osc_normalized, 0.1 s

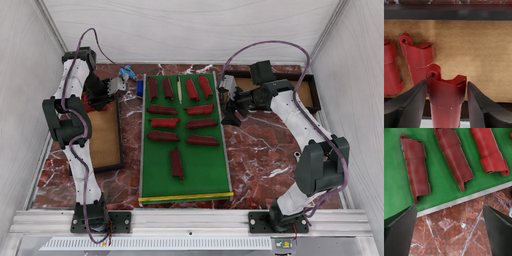R 342 -124 180, 21 73 -65, 97 -25 3, 73. L 441 361 88, 5 -20 -98, -98 -17 -1, 41. Camera -182 6 952, 51 -1 -86, 0 -100 1

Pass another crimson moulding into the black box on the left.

[0.000, 0.000, 0.000, 0.000, 0.000, 0.000, -0.66, 0.000, -0.001, -0.004, 0.000, 0.000, 0.000, 0.64]
